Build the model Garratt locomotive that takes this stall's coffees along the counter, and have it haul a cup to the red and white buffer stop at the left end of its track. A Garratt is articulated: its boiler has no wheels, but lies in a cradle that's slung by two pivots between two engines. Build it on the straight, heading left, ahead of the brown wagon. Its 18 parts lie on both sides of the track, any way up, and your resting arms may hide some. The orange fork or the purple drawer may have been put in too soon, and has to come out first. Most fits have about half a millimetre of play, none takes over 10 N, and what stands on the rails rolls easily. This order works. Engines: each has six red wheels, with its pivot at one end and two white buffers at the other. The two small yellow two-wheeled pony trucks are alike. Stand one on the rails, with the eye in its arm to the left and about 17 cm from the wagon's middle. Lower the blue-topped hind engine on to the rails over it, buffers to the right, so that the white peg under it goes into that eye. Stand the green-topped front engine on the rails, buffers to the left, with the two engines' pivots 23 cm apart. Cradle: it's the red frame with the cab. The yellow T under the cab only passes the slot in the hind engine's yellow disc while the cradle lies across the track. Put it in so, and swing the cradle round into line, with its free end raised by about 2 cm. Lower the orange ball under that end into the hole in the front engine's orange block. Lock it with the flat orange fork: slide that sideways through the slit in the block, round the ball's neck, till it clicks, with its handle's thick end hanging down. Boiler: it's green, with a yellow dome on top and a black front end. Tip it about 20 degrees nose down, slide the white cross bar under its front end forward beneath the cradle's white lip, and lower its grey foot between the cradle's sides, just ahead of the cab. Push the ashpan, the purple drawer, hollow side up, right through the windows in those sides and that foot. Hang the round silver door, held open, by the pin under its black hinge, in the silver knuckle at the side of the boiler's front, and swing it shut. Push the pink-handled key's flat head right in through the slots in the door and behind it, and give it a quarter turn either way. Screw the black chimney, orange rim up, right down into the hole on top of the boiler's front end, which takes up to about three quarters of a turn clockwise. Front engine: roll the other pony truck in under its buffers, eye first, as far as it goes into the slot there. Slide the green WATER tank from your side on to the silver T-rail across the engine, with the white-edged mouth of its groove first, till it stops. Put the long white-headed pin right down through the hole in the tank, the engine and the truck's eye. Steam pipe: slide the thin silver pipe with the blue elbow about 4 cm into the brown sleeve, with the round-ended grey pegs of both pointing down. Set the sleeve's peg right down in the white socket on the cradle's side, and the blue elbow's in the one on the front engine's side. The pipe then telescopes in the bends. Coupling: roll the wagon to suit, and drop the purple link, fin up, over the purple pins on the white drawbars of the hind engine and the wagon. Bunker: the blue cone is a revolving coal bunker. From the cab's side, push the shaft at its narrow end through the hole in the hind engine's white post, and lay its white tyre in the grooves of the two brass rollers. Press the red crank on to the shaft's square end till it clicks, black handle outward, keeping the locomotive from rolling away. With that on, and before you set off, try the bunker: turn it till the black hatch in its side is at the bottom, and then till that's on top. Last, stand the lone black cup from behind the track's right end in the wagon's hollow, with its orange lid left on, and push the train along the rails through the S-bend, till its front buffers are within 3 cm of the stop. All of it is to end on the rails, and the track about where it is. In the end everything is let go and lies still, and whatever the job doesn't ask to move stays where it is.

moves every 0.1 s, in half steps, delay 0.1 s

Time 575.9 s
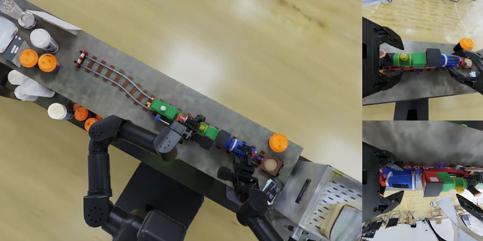C585 R570838248505574567535436568070e590751134 L523830272535593509454526415070e426778265

hold
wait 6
R501490494500502502500
R501478488498504502500
R499466488498504502500
R499462492500502502500
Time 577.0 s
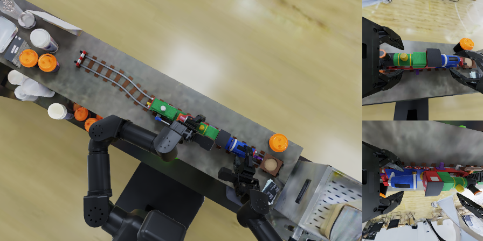C585 R571836246505575566537438569071e590750132 L523830272535593509454526415070e426778265

R501462490500502502500
R501464488500504504500
R520460498495510508500
R544458507491516511500
R565456517489522513500
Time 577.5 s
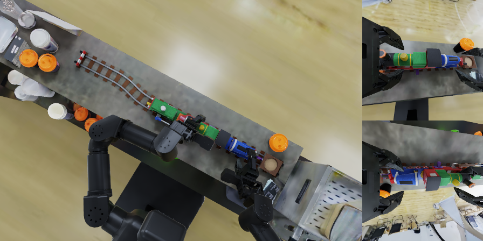C585 R574827244505579561546444569071e589747130 L523830272535593509454526415070e426778265

R567462517486526517500
R572472520484530518510
R574480522482532520510
R580494521477536526516
R584502521477538528512
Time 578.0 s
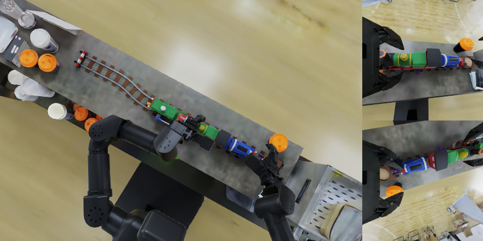C585 R590822247503588548570464562079e587743137 L523830272535593509454526415070e426778265

R590524522475540527513
R588540521475540527509
R573558518480532520505
R557566512482524514500
R533558508487514511500
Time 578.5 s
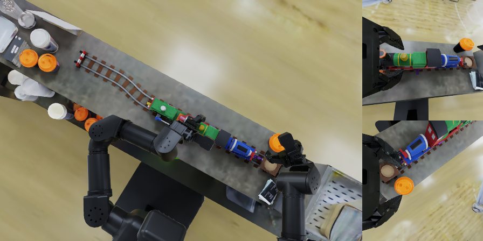C585 R612830251494595529592494539094e582747159 L523830272535593509454526415070e426778265

R523544507491510507500
R515536506493508505500
R516534504496506504500
R508522503
R502510500
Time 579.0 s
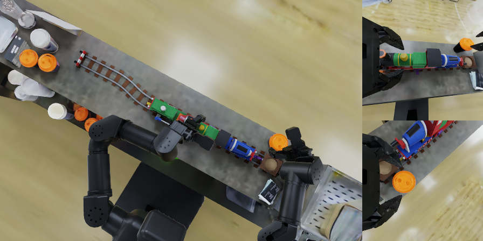C585 R616838253491596525594500533094e580754169 L523830272535593509454526415070e426778265

hold
hold
hold
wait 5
R500512504
R499522506498502500500
